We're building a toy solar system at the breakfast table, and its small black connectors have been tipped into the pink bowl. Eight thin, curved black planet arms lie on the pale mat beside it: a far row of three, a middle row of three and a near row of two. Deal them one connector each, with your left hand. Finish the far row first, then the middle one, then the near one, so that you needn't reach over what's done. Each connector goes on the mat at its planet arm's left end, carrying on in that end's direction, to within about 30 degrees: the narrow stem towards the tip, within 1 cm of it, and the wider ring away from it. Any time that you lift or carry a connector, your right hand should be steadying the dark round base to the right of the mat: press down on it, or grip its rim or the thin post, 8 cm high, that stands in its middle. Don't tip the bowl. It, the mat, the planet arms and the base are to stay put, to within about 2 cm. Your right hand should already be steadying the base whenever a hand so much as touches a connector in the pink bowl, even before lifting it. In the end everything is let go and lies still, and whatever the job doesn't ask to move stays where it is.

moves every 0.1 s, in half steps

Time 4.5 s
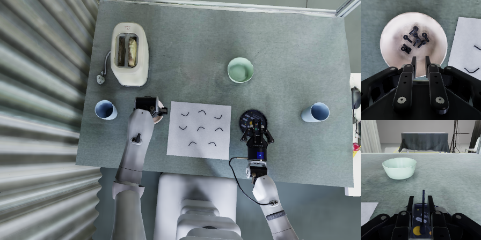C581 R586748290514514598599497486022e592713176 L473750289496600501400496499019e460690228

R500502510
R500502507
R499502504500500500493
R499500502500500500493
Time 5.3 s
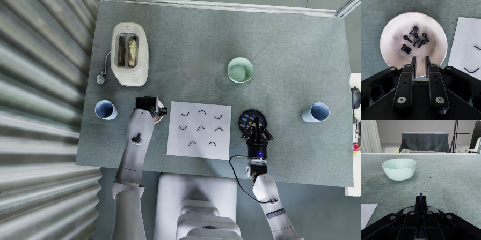C581 R586748292514514598599497486004e592713177 L473750289496600501400496499019e460690228

hold
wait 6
L500522500
L500542500
L502532497
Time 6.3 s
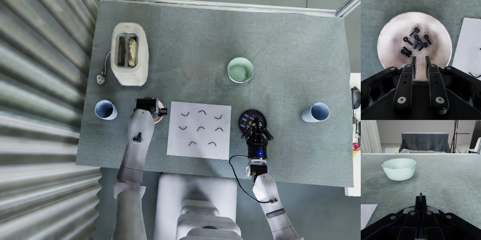C581 R586748292514514598599497486004e592713177 L472755290496600501400496499019e462690228

L504526498
L503528500
L504522498
L504516498
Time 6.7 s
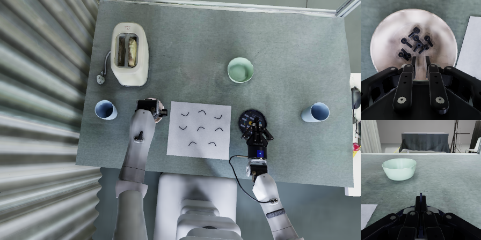C581 R586748292514514598599497486004e592713177 L472760289495600501400495499019e463690228

L503516500
L503512500
L504508501
L504508501
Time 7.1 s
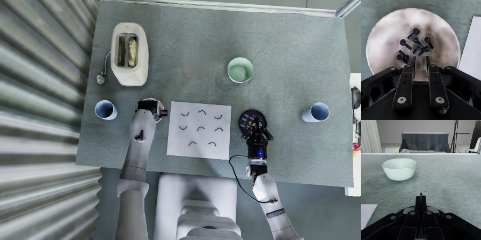C581 R586748292514514598599497486004e592713177 L472762290495600501400495499019e464690229

L504506498
L504504498
L503504502e497490508
L503504507e498486513
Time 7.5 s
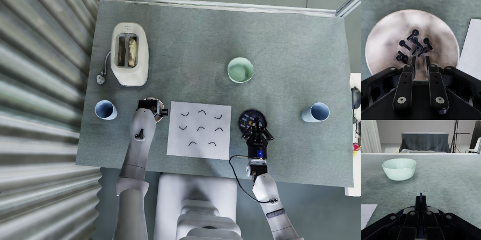C581 R586748292514514598599497486004e592713177 L473762291496600501400496499019e464689230

L498504503
L498504503
L498504506
L499504504
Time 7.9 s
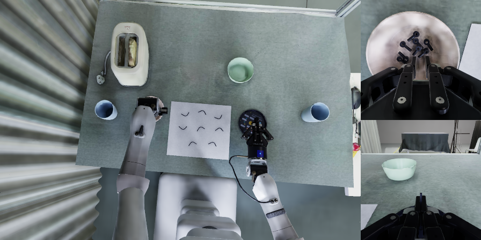C581 R586748292514514598599497486004e592713177 L472762292496600501400496499018e465686232

L503504500499500502495
L502504497499500502495
L504504498500500500495
L505504496498500499495
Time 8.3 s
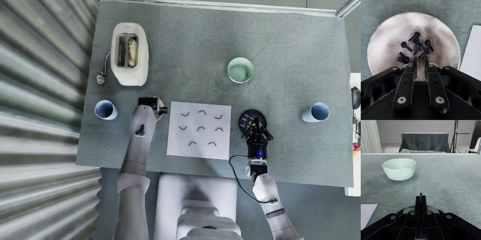C581 R586748292514514598599497486004e592713177 L472762293495600501400495498013e465686233

L505504496498502499495
L505504496498502499495
L503504495498500499495
L505504496498500499495
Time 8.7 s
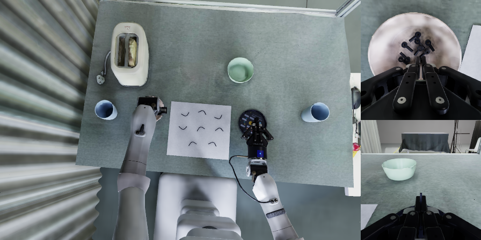C581 R586748292514514598599497486004e592713177 L472762293495600501400495499006e465686233

L505504496498500499495
L503504495500500500495
L503504495501500498495
L501504496498500499508
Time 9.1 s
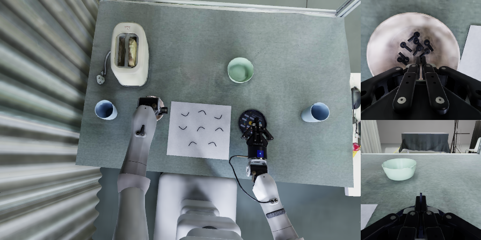C581 R586748292514514598599497486004e592713177 L472762293495600502400495499006e465686233

L498504496
L498504496
L498504496
L498504496
L498504496
L498504496
L498504496
L498504496
L498504496
L498504496
L498502496
L498502496
